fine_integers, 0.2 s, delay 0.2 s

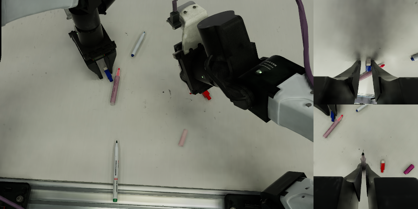R 258 -111 133, 60 46 -66, 60 -80 0, 8. L 333 91 13, 0 0 -100, 52 -85 0, 25. Camera -99 -65 704, 44 2 -90, 5 -100 1
25782,-11095,13286,-25033,-8359,-11369,810,33346,9073,1273,-30206,-8536,66,2524

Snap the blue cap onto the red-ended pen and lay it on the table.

25818,-11068,13325,-25019,-8354,-11390,0,33336,9072,793,-30099,-8552,204,0
